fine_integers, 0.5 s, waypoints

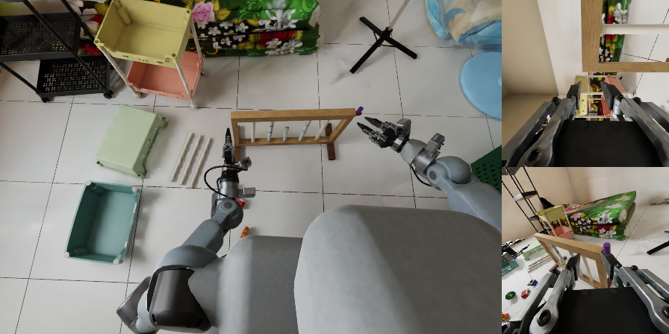R 507 -254 343, 67 67 -33, 65 -74 -17, 41. L 460 216 289, 100 9 0, 0 -1 -100, 36. Camera 75 114 1201, 28 1 -96, 6 -100 0
50711,-25391,34299,-20963,-6512,-13783,4068,46015,21555,28909,-12589,11369,-11480,3610

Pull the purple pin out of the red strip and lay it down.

52050,-27716,33899,-21347,-8264,-13694,3968,45992,21954,28909,-12641,11296,-11448,3474
